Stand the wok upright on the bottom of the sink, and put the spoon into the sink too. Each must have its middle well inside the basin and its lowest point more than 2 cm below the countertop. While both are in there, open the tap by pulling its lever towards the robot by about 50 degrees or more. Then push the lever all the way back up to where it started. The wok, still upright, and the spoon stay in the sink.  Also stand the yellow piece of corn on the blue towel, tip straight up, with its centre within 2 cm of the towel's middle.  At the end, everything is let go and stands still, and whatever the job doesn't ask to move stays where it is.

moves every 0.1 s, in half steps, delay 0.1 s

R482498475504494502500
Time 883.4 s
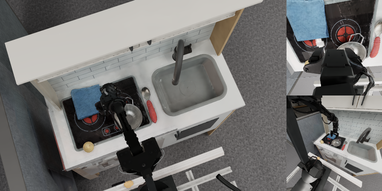C573 R473799325499599487402496480052

R467504445506490500500
R458502432507486499500
R467504448501488499500
R472508450503490497500
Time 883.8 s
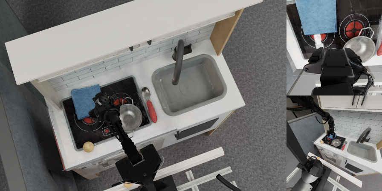C573 R467798318498600492403496474052

R466510441507490499500
R465510434506486497500
R474508450503488497500
R480508458503490497500
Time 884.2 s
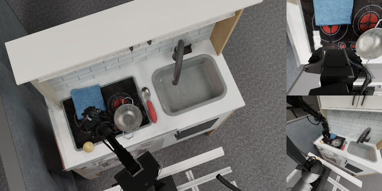C573 R460798309498600497405497469052

R481512460503492497500
R483512461500492497500
R487512466500494497500
R492510472500494497500
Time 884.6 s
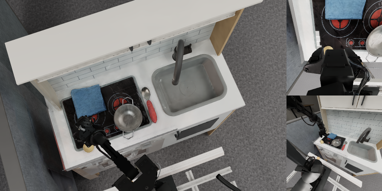C573 R455799303498600499406498466052

R496510476500494497500
R496510479
R498510480
R496510479500496497500
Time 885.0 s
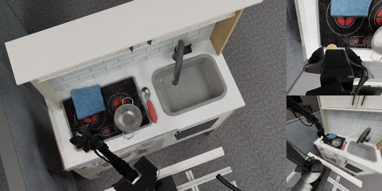C573 R453799300498600500407498464052

R496510479
R500510483
R504510490
R507508493
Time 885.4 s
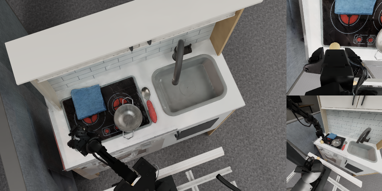C573 R452799298497600501407498463052

R507508493
R507510493
R507510493
R503506494
R502504496
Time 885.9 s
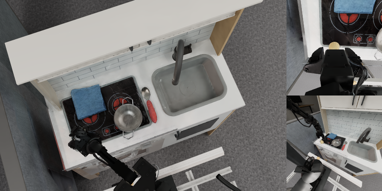C573 R452800298498600501407498462052

R500502497
hold
hold
R501526499
R501550499
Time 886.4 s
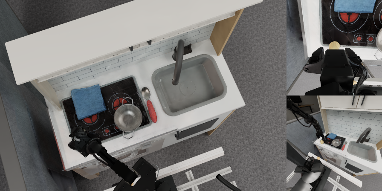C573 R452800298497600502407498462052

R503556497
R503550497
R503532497
R503516497
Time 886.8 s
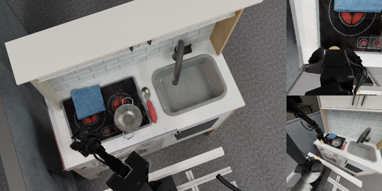C573 R452809298497600502407499463052

R499506499499498499474
R499502499499500499474
R500502500500500500486
R500500500500500500493
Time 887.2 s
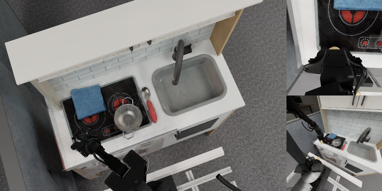C573 R452811298498600502407499462034

R500500500500500500493
R500500500500500500493
R497464506
R494428511
R497446511
R493472513504500504490
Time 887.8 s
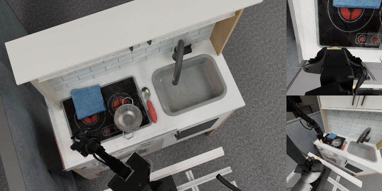C573 R453805297500600500408500462034

R498492504
R498494504
R498494504
R498496504
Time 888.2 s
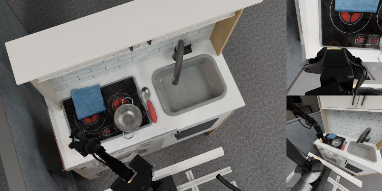C573 R452803297499600501408499462034

hold
hold
hold
hold
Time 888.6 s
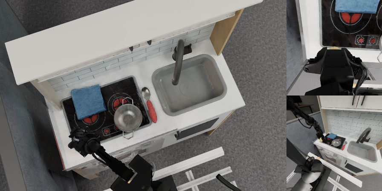C573 R452803298499600501408500461034

R501498530
R501498559
R501500568
R505506567
R504506571
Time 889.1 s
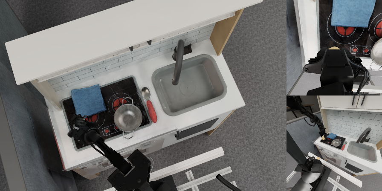C573 R451802308498600502408499461034

R505504567
R505504567
R504504571
R505504567
